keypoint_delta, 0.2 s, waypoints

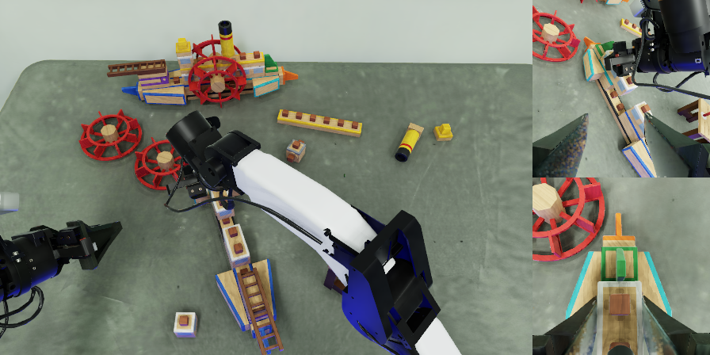R -93 634 452, -14 85 50, 95 -2 31, 31. L -218 500 271, 52 51 69, 81 -54 -21, 43. Camera 708, 0 81 58, 100 0 0

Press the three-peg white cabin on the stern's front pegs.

R504513496530500508470502488 L500500500504497499496502501
